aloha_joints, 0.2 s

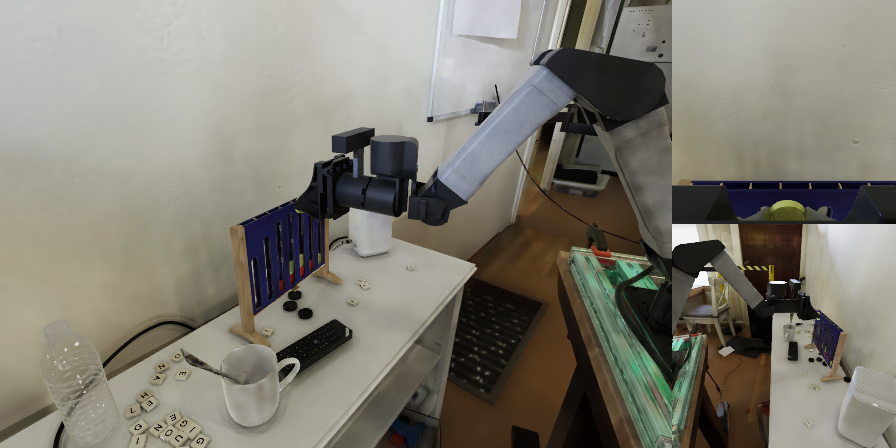R joints 5 124 69 53 18 0, 595 0 262, 97 -22 -2, -22 -97 0, 29. Camera 318 567 504, 32 -85 -41, -94 -35 0
[0.089, 2.158, 1.211, 0.925, 0.315, 0.004, 0.39]

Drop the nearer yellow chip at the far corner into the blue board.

[0.097, 2.154, 1.223, 0.923, 0.314, 0.003, 0.29]
